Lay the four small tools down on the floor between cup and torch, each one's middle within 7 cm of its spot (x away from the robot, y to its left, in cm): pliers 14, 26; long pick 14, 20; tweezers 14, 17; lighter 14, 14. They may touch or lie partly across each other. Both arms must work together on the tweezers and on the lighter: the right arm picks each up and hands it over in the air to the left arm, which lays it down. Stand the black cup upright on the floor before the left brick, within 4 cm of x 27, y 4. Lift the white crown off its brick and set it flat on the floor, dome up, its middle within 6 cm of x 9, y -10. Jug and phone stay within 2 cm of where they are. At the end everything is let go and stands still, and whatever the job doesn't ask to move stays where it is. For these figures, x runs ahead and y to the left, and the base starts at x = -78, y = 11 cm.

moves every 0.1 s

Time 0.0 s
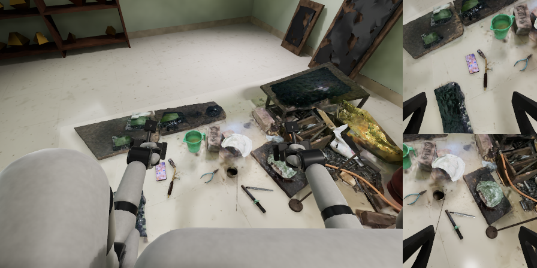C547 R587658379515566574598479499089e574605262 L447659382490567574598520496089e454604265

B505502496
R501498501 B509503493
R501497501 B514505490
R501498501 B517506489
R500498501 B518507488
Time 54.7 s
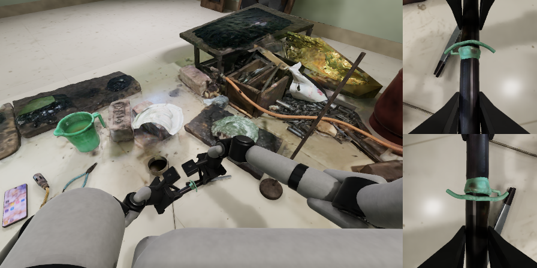C546 R498661348471594483451500587030e570584291 L478662337565565540552501414020e424590239

R500501499499500500518
L502499499
L502500499
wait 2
R501491500
R501482500
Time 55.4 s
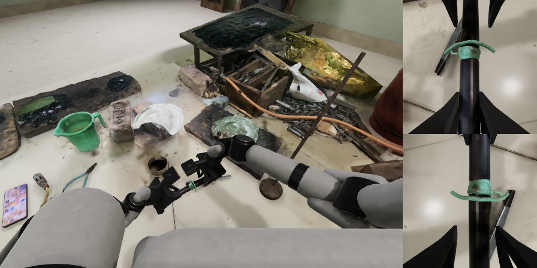C546 R497659347470594483451500587040e571583291 L478662337564565540552501415020e424590239

R514476501
R528479501
R532488500
R535497500 L493501502500498500490
R537499501 L485501503500495500490
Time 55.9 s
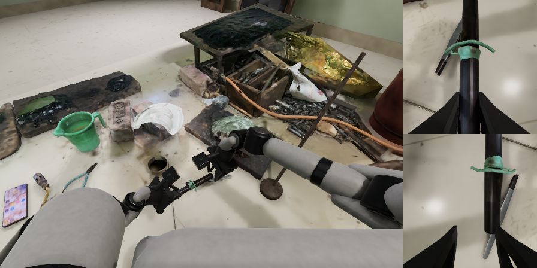C546 R507651347470594483451500587040e580580289 L478662337565565540552501415020e424590239

R537501502 L482501504501494500490
R528502501 L476502504500492500490
R518501501 L467502506500489500490
R513500501 L462503507500488501490
R507500501 L464504505500488501490
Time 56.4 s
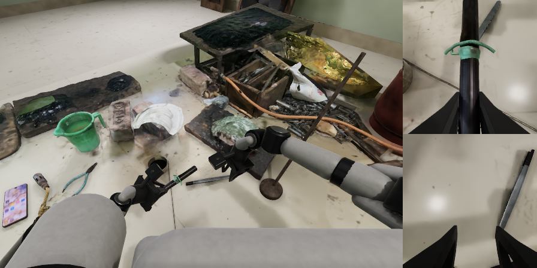C546 R520651347471594482451501587040e588577286 L463661341558564550565501424020e424590236

R504501501 L464504505500487500490
L460503507500487500490
L475503504499492500490
L476502504500491500490
L468501506500488500490
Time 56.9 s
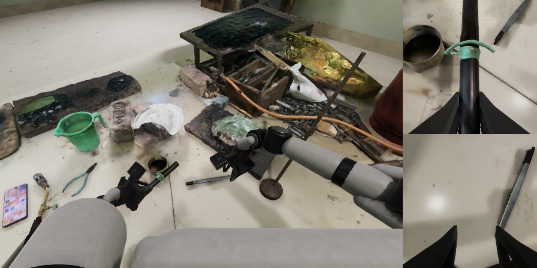C546 R520651347471594483451501587040e588577286 L449661343549564559576501435020e424590234

L460501509500486501490
L474503505500491501490
L476502505500492500490
L468501507500489500490
L459500509500486500490
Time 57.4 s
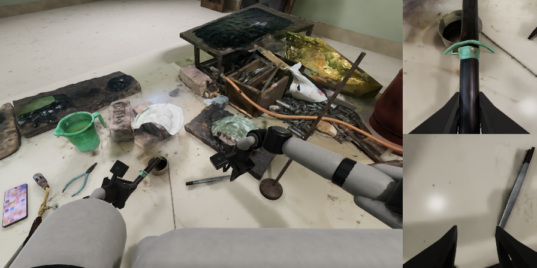C546 R520651347471594483451501587040e588577286 L433662345538565566586501449020e425591234

L474500507501491500490
L475498508501492501490
L467498509501489501490
L458496512501486501490
L473498508501491500490
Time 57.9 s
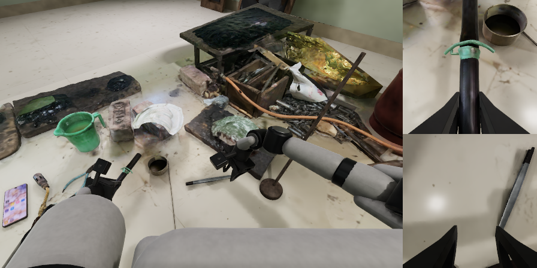C546 R520651347471594483451501587040e588577286 L419662348527565571593501464020e426592236

L476500508501491500490
L467503508501489500490
L458502511501487501490
L473499509501491501490
L486509508502495501490
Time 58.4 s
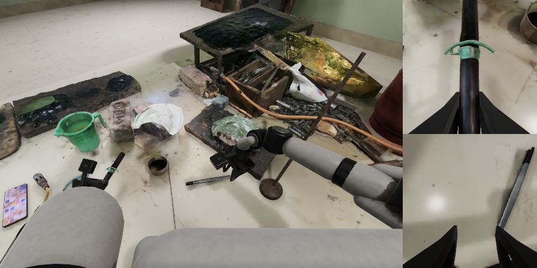C546 R520651347471594483451501587040e588577286 L406665351516564575597501478020e428594241

L491522505501496500490
L490528503500496500490
L494520504
L496512507
L499510506
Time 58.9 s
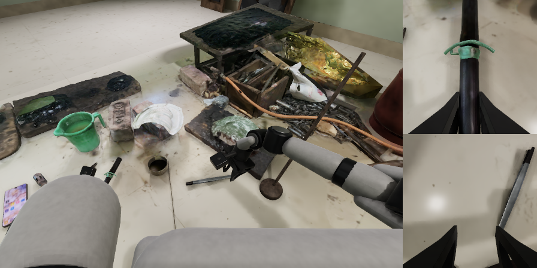C546 R520651347471594483451501587040e588577286 L402675351513564576598501482020e430596247

L502510505
L502509503
L501508502
L501505503
L501505504
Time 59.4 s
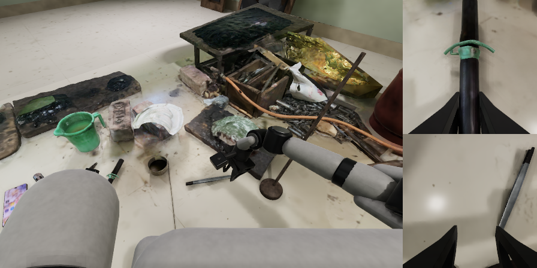C546 R520651347471594483451501587040e588577286 L402679351513564576598501482020e432596251

L501506504
L502507503
L502503503500500500515
L502503502499500500515
L502502501499500500514
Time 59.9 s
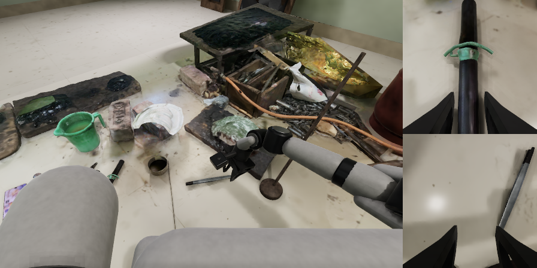C546 R520651347471594483451501587040e588577286 L402680352513564576598501482032e433596253

L501502501
L500502500
hold
hold
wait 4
L500491500
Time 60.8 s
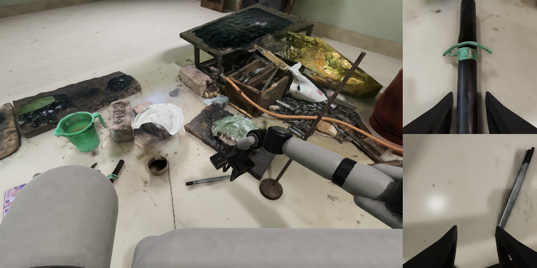C546 R520651347471594483451501587040e588577286 L402681352513564576598501482033e433596254

L501481500
L513471501500497500500
L519470497498494501500
L533485498497494500500
L534500497496494500500
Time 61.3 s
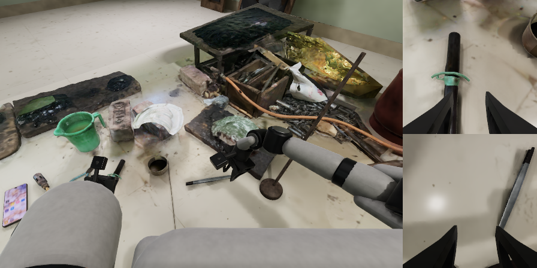C546 R520651347471594483451501587040e588577286 L413667355508566575599502487033e432597243

L535505499497493499500
L525506498498496499500
L523503501498496499494
L528502501497494500494
L537500504498494500500
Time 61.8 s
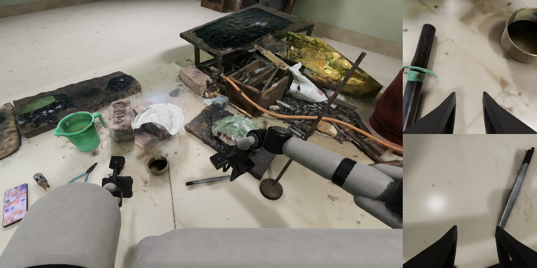C546 R520651347471594483451501587040e588577286 L428669355502570572600501496027e438601242

L526501503499496499500
L520501502499495500500
L526500504498494501500
L538500506498494499500
L524498505499496499500
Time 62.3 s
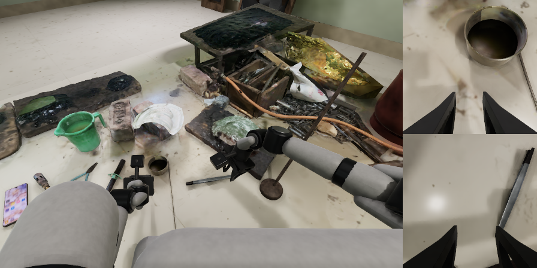C546 R520651347471594483451501587040e588577286 L444671356498573569600499504027e447605244

L519498505499495500500e527510503
L526499504498494501500e536512505
L538499505499493499500
L525501502499496499500
L517503500498496500500
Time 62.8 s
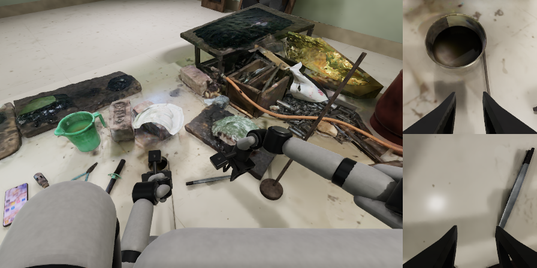C546 R520651347471594483451501587040e588577286 L457669359494574567599499511027e459608247

L516504500498495501500e533506504
L522503502498496499500e539506504
L523505500498497497500
L515505499499498499500
L509505497499498500500
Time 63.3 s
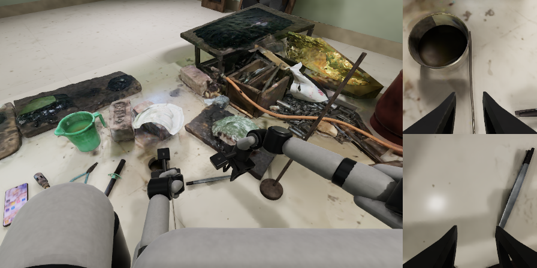C546 R520651347471594483451501587040e588577286 L464669360489575565599501516027e471610249

L505508497e523501500
L503510497e522501500
L505513496499498497500
L502512496
L500512496
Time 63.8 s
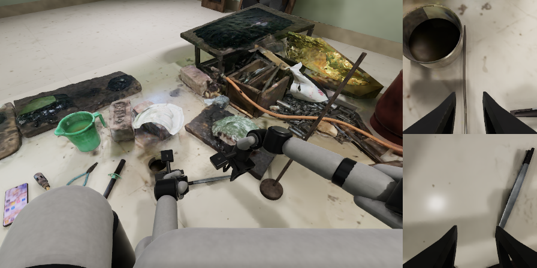C546 R520651347471594483451501587040e588577286 L466672360488576564598501518027e477610250

L501509498
L499507498
L498503498
L497503498
L497503498
L497502499
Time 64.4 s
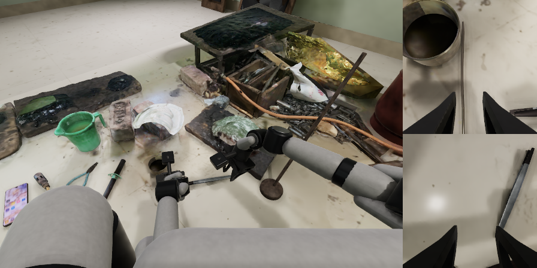C546 R520651347471594483451501587040e588577286 L467673359488576564598501518027e478610250

L498502499
L499502499
L499502499
L500502499
L500502499
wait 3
L497501507499499500500
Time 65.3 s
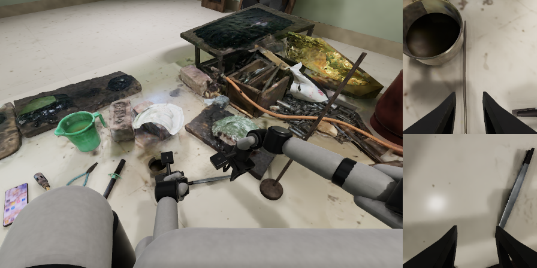C546 R520651347471594483451501587040e588577286 L466674359487576563598501519027e478610250

L494501514
L496499513
L497498514501499500500
L497504511
L496505511
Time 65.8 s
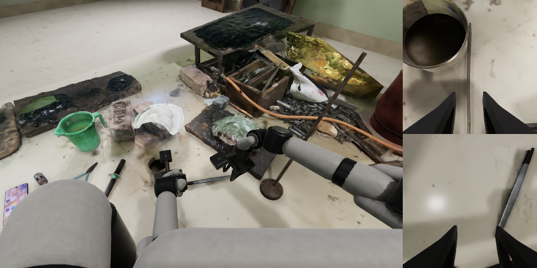C546 R520651347471594483451501587040e588577286 L464676363486577562598501521027e478609255

L497501512501499501500
L498500510
L498502506
L498504504
L499506502
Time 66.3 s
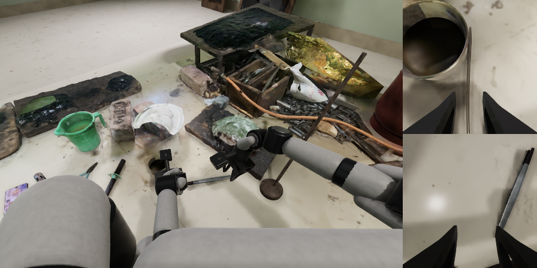C546 R520651347471594483451501587040e588577286 L464679365486577562598501521027e478608258

L499505503
L498501503
L498498504
L498498504
L498498504
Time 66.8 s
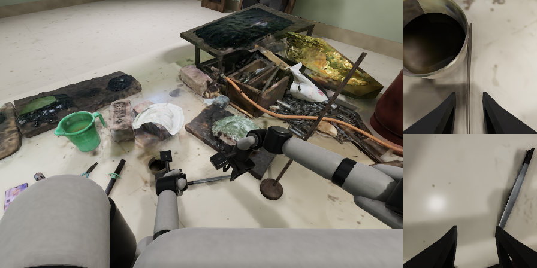C546 R520651347471594483451501587040e588577286 L464680365486577562598501521027e478608259

L499498503
L499499503
L499499502
hold
hold
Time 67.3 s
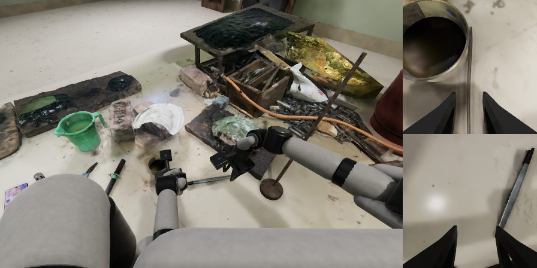C546 R520651347471594483451501587040e588577286 L463679365485577562598501521027e478608259

hold
L500504500
L500507500501500500500
L500508500
L499506499
L500503501
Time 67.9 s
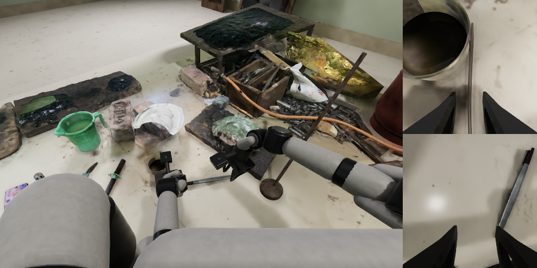C546 R520651347471594483451501587040e588577286 L463681365485576563598502522027e478608260

L501503501
L501504501
L501504500
L501503500
L500504500
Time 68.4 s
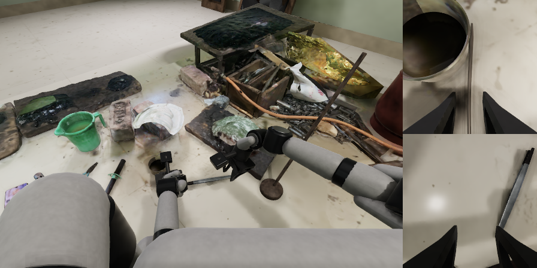C546 R520651347471594483451501587040e588577286 L463682366485576563598502522027e478608260

L500500500
L500500500500500500500
hold
hold
L501502499500500500472
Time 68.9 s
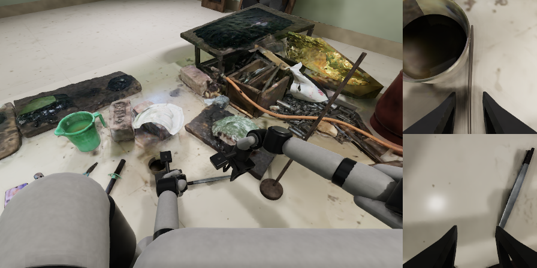C546 R520651347471594483451501587040e588577286 L463681366485576563598502522020e478608260

L501502499500500500472
L500502498499500500487
L500502499
hold
hold
L500491500
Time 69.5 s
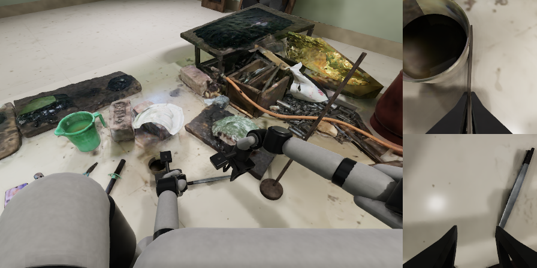C546 R520651347471594483451501587040e588577286 L463681366485576563598502522004e478608260

L500482500
L500475501
L501477498
L501478496
L501477498
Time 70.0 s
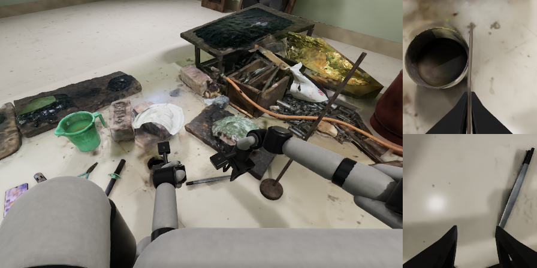C546 R520651347471594483451501587040e588577286 L463668367484576563598502522004e478608258

L502487499
L501498498
L502504497
L502504497
L502503498
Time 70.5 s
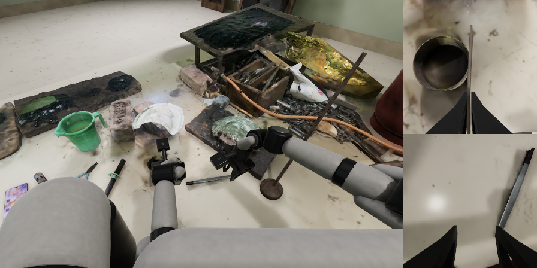C546 R520651347471594483451501587040e588577286 L462664367484575564597502522004e478609257

L502503498
L501503499
hold
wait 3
B503503500
B506506500
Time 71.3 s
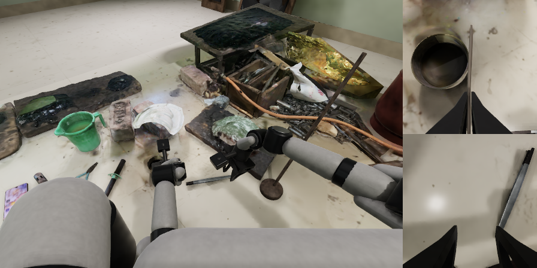C546 R520651347471594483451501587040e588577286 L463665367484576563597502522004e478609257

B509509501
B512512500
B513513500
B513513500
B513513500
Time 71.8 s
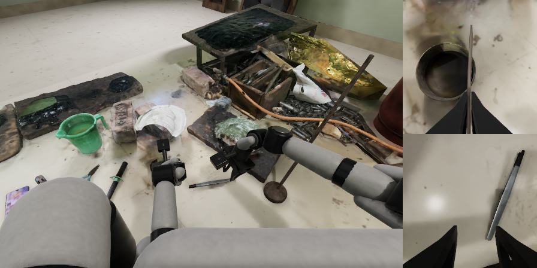C546 R528654347471594482449501586040e597579287 L470668365483576563597502525004e488611255

B513513500
B513513500
B514514500
B514514500
B514514500
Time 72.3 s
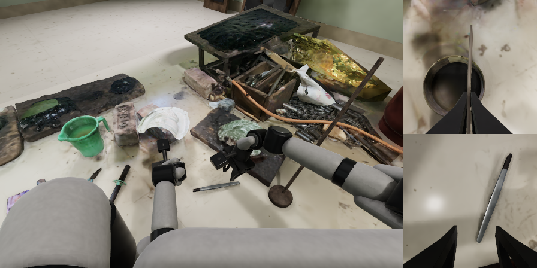C546 R526656348471594482450501586040e595582288 L469670367484576563597502523004e485614257

B513513500
B513513500
B513513500
B513513500
B513514500
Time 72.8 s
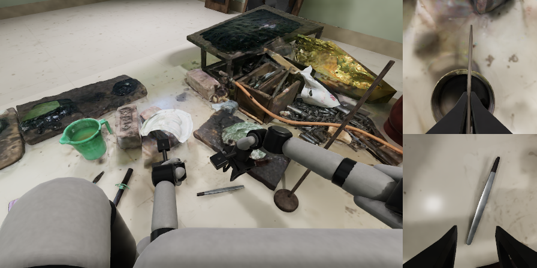C546 R524652347471594483451501587040e593578286 L467666366484576563597502523004e482610257

B513514500
B513514500
B513513500
B510510500
B506506500
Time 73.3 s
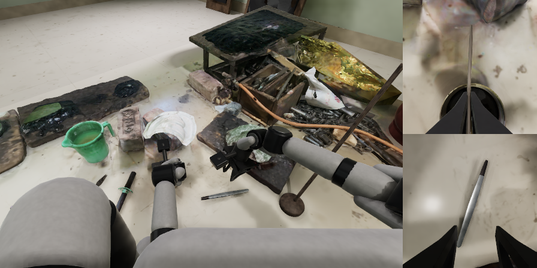C546 R523650349471594483451501587040e591575288 L466664368484576563597502522004e481607258

hold
hold
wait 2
L489501498500502500497
L478500497501504500497
L468501495500506500497
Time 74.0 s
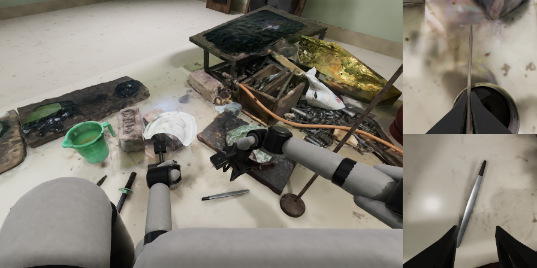C546 R523650349471594483451501587040e591575288 L461665366486576563598502519004e477608257

L463499496500506500497e481502494
L463499497500506500497e480501496
L477497500501504500497
L476498499501505500497
L471498499501506499497
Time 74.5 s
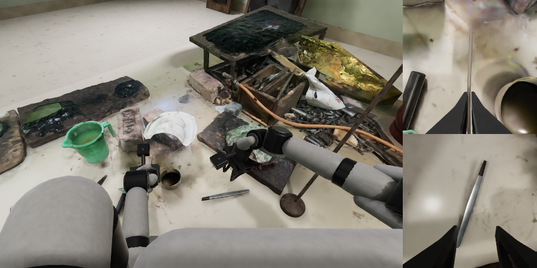C546 R523650349471594483451501587040e591575288 L446666364493577563599501510004e468608254

L460497498501506501497
L472496500501505501497
L476498500501505499497
L471500498501506499497
L460498497500506501497
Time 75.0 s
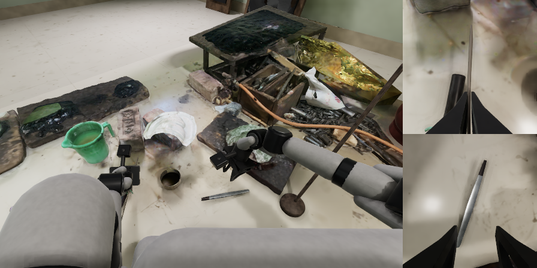C546 R523650349471594483451501587040e591576287 L430665362498576565600502501004e457605253

L473498499500505500497
R502506499500502501493 L475497501501505499497
R503510499500504502493 L471498499501506499497
R505513498499505503500 L461498496501506501497
R504510498499504502500 L472497499501505501497
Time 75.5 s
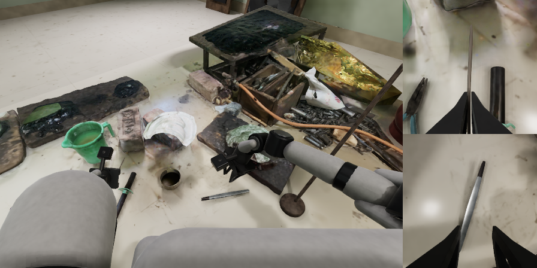C546 R523653348467593484454499589033e592577286 L415665360503576565600503493004e447602253

R507518497498507503500 L477505500500505500497
R510527496497510505500 L475513500501506499497
R512531494497511505500 L472516498500505499497
R511534491496511505500 L483519500
R511534493497513507500 L495522505
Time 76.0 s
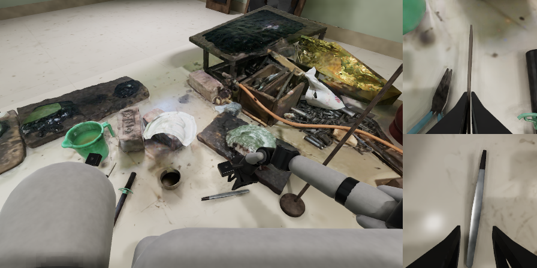C546 R528665346457589487470499595033e591582281 L403674359507576564599502487004e441598258

R510526495498510505500 L502517504
R505520493498506503500 L505513503
R503516497498506503500 L503509505
R503510501499505502500 L502504506501501501514
R501505499 L502501504501501500513
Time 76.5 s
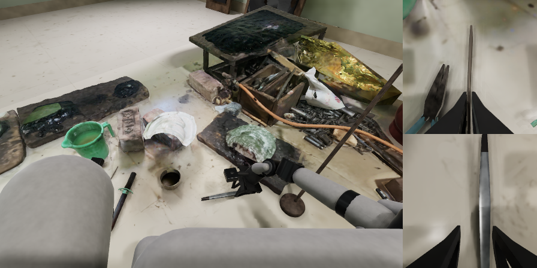C546 R531672344452587490480501598033e591586278 L404679359508576564599502486010e442597263

R499502500 L502500503501500500511
L502500502
L502500502
L502501501
L501494501
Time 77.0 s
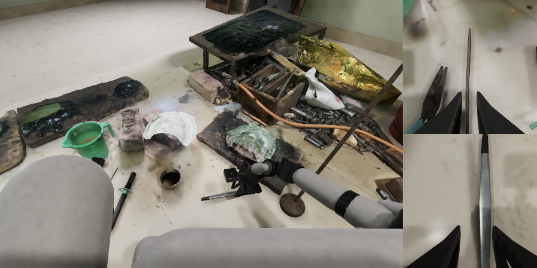C546 R530673344451587490480501598033e590586278 L404679360508576565599501486015e442597263

L500487500
L500489500
L499493496
L499493496
L499492497
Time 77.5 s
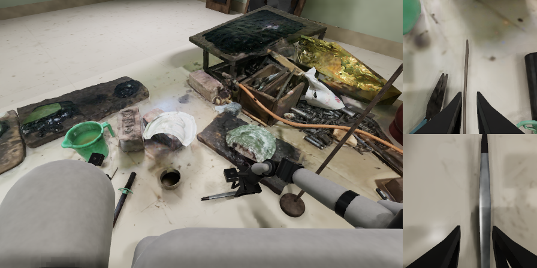C546 R530673344451587490480501598033e590586278 L405673361507576565599502486015e442598259

L499492499
L499493498
L500494497
L500494497
L501495498
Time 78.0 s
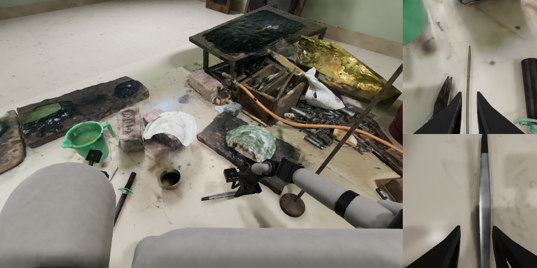C546 R530673344451587490481501598033e590586278 L405669361507576565599503487015e441598257

L500499498
L500501498
L500501498
hold
hold
L501502498
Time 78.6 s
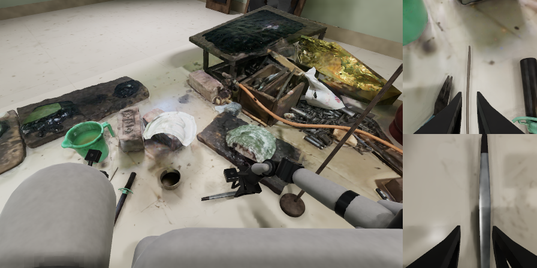C546 R530673344451587490481501598033e590586278 L405669360507576565599502486015e441598257

L501501499
hold
hold
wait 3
R499504501
R498506502
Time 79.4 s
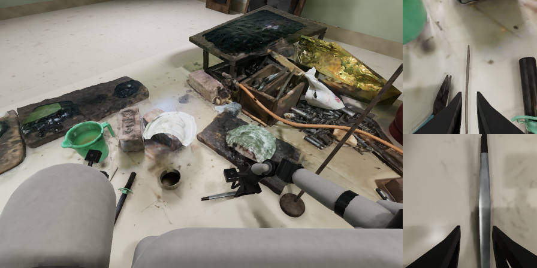C546 R530673344451586489481501598033e590586278 L405669360508576565599502486015e441598257

R498506502
R498507502
R499508503
R499507502
R499506503
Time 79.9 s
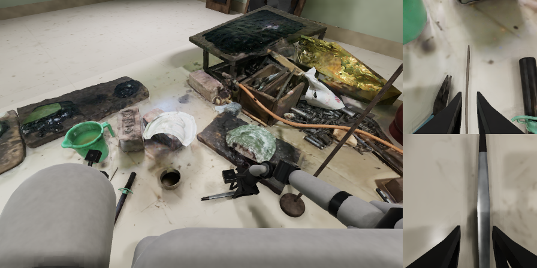C546 R529676345450586489481501598033e587587279 L405669360508576565599502486015e441598257

R499507503
R500507503
R498507503
R498507504
R499506504
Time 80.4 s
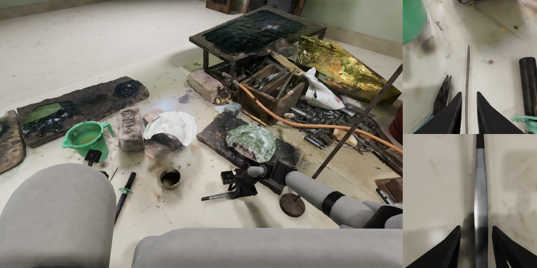C546 R528680346450586489481501598033e584588280 L405669360508576565599502486015e441598257

R500504503
R501503502
R501503502
R501503501
R501503501
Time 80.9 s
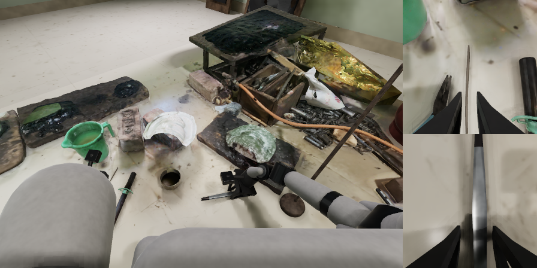C546 R528680346450586489481501598033e583589281 L405669360508576565599502486015e441598257

R502503501
R502504501
R502504501
R500500500500500500500
R500500500
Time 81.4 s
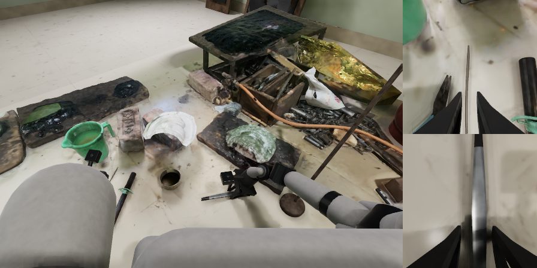C546 R528681346450586489481501598033e583589281 L405669360508576565599502486015e441598257

hold
hold
R500500500500500500467
R499500500500500500467
R499501500500500500481
R500501500500500500487
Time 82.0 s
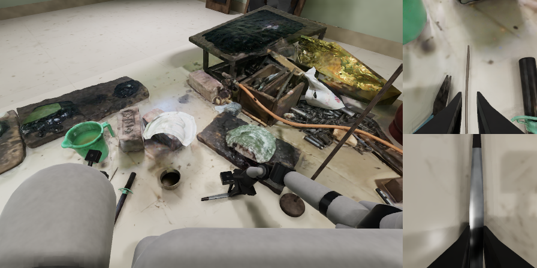C546 R527681346450586489480501598014e583589281 L405669360508576565599502486015e441598257

R501501500500500500487
R500501500500500500487
R500491500
R500482500
R501476500
R502475497
R502485497
